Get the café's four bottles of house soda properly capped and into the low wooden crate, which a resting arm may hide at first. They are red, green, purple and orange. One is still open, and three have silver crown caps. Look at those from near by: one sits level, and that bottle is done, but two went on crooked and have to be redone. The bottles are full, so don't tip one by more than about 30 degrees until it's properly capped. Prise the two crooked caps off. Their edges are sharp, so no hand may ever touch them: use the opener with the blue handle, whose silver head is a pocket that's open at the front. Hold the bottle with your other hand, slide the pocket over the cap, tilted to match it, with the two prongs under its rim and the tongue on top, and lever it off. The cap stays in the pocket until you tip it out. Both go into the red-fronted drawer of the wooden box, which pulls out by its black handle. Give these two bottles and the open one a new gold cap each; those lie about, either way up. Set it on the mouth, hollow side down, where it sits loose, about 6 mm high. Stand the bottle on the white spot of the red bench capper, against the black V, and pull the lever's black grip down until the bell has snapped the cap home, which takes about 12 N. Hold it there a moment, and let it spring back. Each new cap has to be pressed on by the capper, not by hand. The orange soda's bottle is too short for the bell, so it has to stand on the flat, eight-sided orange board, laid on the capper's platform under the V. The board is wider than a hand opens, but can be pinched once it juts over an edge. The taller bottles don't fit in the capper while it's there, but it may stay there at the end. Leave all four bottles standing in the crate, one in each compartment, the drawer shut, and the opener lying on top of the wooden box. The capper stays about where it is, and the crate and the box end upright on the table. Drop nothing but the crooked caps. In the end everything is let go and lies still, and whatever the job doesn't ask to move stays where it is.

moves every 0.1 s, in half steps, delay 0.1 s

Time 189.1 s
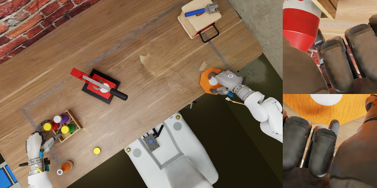C586 R593738277493599491503491400046e672667181 L397734225538578551421499561056e463686121

R556494491494510506500 L476480478
R554496490491510506496 L478470479
R562494485486512510500 L475454472
R581498485486518510500 L468442465
R552498493491512506500 L479462477
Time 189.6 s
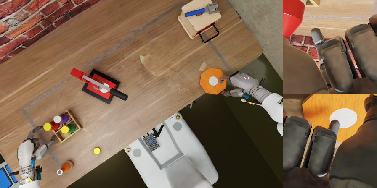C586 R608737273483597482494481402044e674664170 L392727218538578551420499560056e461684118

R547500490490512508500 L515478474496502507500
R554498487485514512500 L546484465491506511500
R562500488485516512500 L550482463491508513500
R550500492488516511500 L554490468490510515500
R544502490488516511500 L560500470487510516500
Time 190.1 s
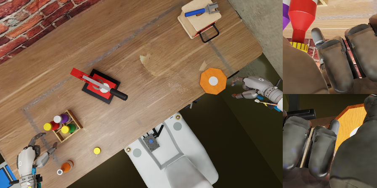C586 R621737269472592473485468406044e674662164 L398723211534583544423498564056e465685106

R544504490485516512500 L567506470485512516500
R529500495490510508500 L542500479491508511500e518492454
R523500498493512507494 L541500481492506512495e517490456
R521500497490514512494 L554506475487508516495
R529502495484518514500 L573510471485512516500
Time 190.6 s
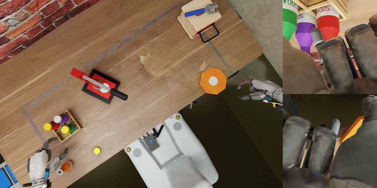C586 R628739266460586467478456413039e673663162 L411726204527591532428497570055e471684094

R518498502493510507500 L541500484494508510500
R511498502493510507500 L541502484492508512500
R508500498490514512500 L551508476487510516500
R516502498487518513500 L569510473485512516500
R509500501493510507500e501498503 L541502484492506509500
